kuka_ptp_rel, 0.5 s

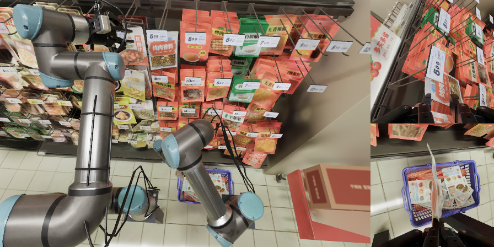R joints 130 -39 112 -144 -103 -126, 303 91 654, -10 -37 -92, -19 -90 39, 2. L joints 94 -105 83 -119 -124 -98, 491 274 1538, 67 -52 -52, -68 -16 -72, 31. Camera -129 43 1941, 53 1 -85, 5 -100 2

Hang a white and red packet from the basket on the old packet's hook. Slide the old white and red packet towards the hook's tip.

R: PTP_REL {A1 0.03, A2 -0.04, A3 0.09, A4 -0.04, A5 0.01, A6 0.03}
R: GRIP(0.5)
L: PTP_REL {A1 5.16, A2 0.19, A3 4.77, A4 -1.88, A5 -8.72, A6 -3.86}
L: GRIP(30.2)
